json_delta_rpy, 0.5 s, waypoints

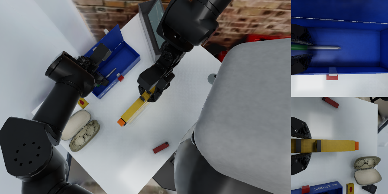R 278 -1 147, 0 51 -86, 100 1 1, 30. L 496 55 24, 0 -25 -97, -100 0 0, 20. Camera 183 100 854, 13 -14 -98, -72 -69 0

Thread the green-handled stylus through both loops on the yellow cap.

{"right": {"position": {"x": 0.1, "y": 0.0, "z": 0.0}, "grip": 0.00}, "left": {"position": {"x": -0.4, "y": 20.9, "z": 0.6}, "rotation": {"roll": -6.5, "pitch": 0.1, "yaw": 0.3}, "grip": 0.24}}
